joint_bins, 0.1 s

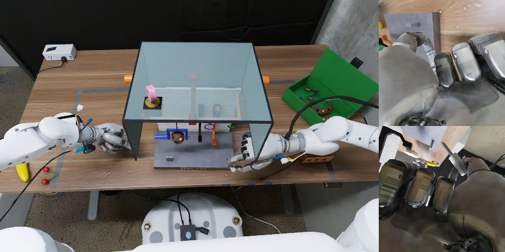R joints 16 -77 -111 -100 -66 45 -60, 301 -126 137, 0 56 -83, -32 -78 -53, 11, tips -57 -154 226, -56 -172 226, -28 -145 132, -7 -147 129, 13 -153 122. L joints -28 84 117 -111 -48 10 -23, 406 188 105, -55 -68 -48, 62 5 -79, 0, tips -58 164 211, -61 170 214, -33 152 123, -12 153 120, 8 160 113. Camera 33 31 868, 51 -3 -86, -7 -100 0

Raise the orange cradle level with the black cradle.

125 128 126 132 138 130 124 0 128 128 128 128 128 128 128 128 128 128 128 128 128 128 128 127 130 129 114 141 137 137 0 128 128 128 128 128 128 128 128 128 128 128 128 128 128 128
